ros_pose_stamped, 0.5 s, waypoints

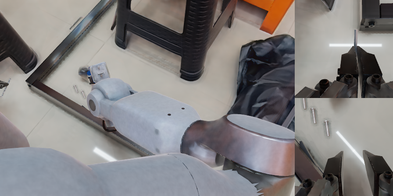R 340 56 99, 25 40 -88, 85 -53 0, 23. L 177 349 101, 52 6 -85, 11 -99 0, 3. Camera 83 -309 951, 35 27 -89, 61 -79 0
right_pose: {position: {x: 0.3404, y: 0.0559, z: 0.0985}, orientation: {x: -0.848, y: -0.471, z: -0.214, w: 0.119}}
right_gripper: {position: 0.0232}
left_pose: {position: {x: 0.1765, y: 0.3487, z: 0.1006}, orientation: {x: -0.960, y: -0.051, z: -0.274, w: 0.016}}
left_gripper: {position: 0.0028}

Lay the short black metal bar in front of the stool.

right_pose: {position: {x: 0.3709, y: -0.0299, z: 0.1088}, orientation: {x: -0.887, y: -0.390, z: -0.225, w: 0.097}}
right_gripper: {position: 0.0315}
left_gripper: {position: 0.0000}
